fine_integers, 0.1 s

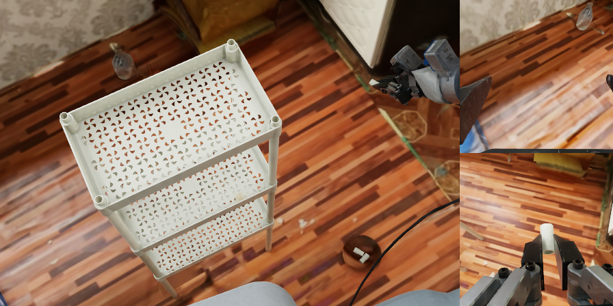R 513 -459 483, 55 33 -77, 50 -86 0, 12. L 658 450 382, 74 -32 -59, -37 -93 3, 101. Camera -2 -5 1658, 37 -8 -92, -32 -95 -5
51312,-45938,48258,-26982,-7299,-9767,1186,65769,45024,38244,25942,-4819,13107,10140

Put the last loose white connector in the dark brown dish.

45755,-47185,35155,-27762,-6564,-8098,0,65769,45024,38244,25942,-4819,13107,10140
